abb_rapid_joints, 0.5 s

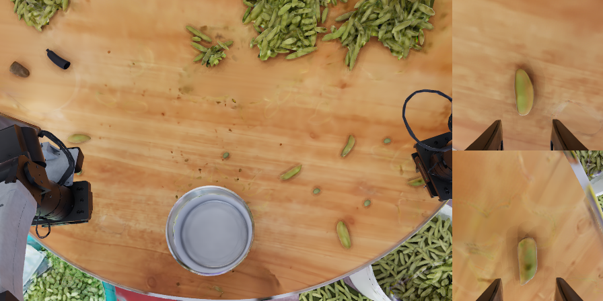R joints -10 116 81 -56 0 61, 362 -281 40, -1 0 -100, -94 -33 1, 33. L joints 24 105 69 -54 0 17, 293 350 49, 0 0 -100, 12 -99 0, 32. Camera 192 28 836, 26 6 -96, 2 -100 -6
T_ROB_R: MoveAbsJ [-9.8,115.8,81.2,-56.3,0.1,61.1], vmax, fine, tool0;
T_ROB_R: g_MoveTo 32.6;
T_ROB_L: MoveAbsJ [23.9,105.0,68.7,-53.8,0.2,17.2], vmax, fine, tool0;
T_ROB_L: g_MoveTo 32.1;

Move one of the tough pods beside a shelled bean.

T_ROB_R: MoveAbsJ [-9.7,117.8,78.0,-50.8,0.0,64.7], vmax, fine, tool0;
T_ROB_R: g_MoveTo 31.5;
T_ROB_L: g_MoveTo 31.6;
